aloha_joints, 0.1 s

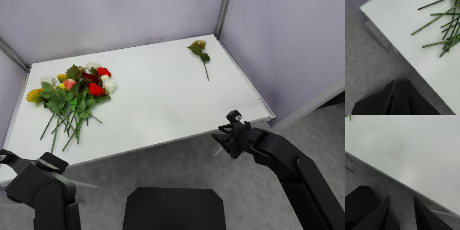R joints 10 23 10 -112 -23 29 47, 430 -128 125, 53 55 -64, 72 -69 0, 36. L joints -20 3 21 122 -7 43 -74, 292 397 111, 23 48 -85, 90 -43 0, 20. Torso joints 33. Base. Camera 220 26 604, 50 1 -87, 3 -100 1
[-0.348, 0.059, 0.364, 2.121, -0.124, 0.755, -1.290, 0.20, 0.176, 0.393, 0.176, -1.949, -0.409, 0.509, 0.823, 0.36, 0.033, 0.000, 0.000, 0.000]

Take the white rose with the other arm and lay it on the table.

[-0.348, 0.059, 0.364, 2.121, -0.124, 0.755, -1.290, 0.20, 0.176, 0.393, 0.176, -1.949, -0.409, 0.510, 0.823, 0.36, 0.033, 0.010, -0.001, -0.010]
